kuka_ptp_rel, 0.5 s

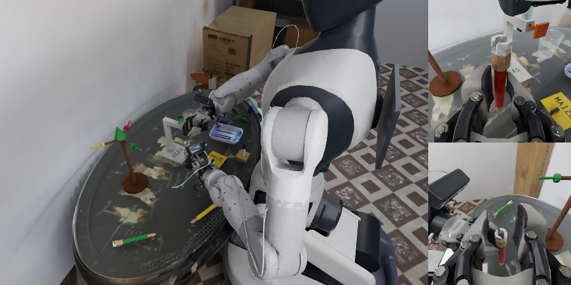R joints -31 -50 -5 -89 -36 -27 -22, 394 77 288, 9 100 1, 100 -9 0, 31. L joints 105 -60 -50 -102 71 16 17, 389 91 197, 90 -44 -4, -44 -90 0, 16. Camera -47 700 958, 34 -64 -69, -89 -47 0

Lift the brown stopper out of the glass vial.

R: PTP_REL {A1 -3.13, A2 13.32, A3 -1.89, A4 -11.28, A5 -2.43, A6 6.17, A7 -1.35}
R: GRIP(45.1)
L: PTP_REL {A1 -0.17, A2 7.91, A3 1.24, A4 -8.12, A5 -0.12, A6 -4.87, A7 -11.94}
L: GRIP(0.0)
